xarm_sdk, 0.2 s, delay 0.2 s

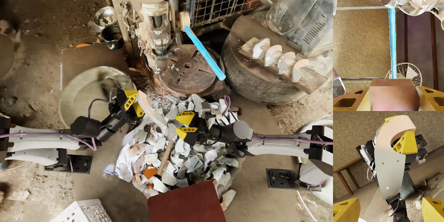R 124 -2 434, 8 95 30, 89 6 -45, 55. L 179 126 506, 58 -70 41, 3 52 85, 39. Camera -81 0 1021, 39 7 -92, 7 -100 -4
right.set_servo_cartesian([124.1, -2.5, 434.2, -57.0, -57.2, -33.5])
right.set_gripper_position(494)
left.set_servo_cartesian([178.7, 125.6, 506.2, 64.3, 19.1, 30.6])
left.set_gripper_position(351)

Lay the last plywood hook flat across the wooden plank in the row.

right.set_servo_cartesian([123.3, -2.3, 434.1, -57.0, -57.2, -33.5])
right.set_gripper_position(502)
left.set_servo_cartesian([176.1, 127.2, 511.1, 63.5, 19.1, 29.9])
left.set_gripper_position(0)
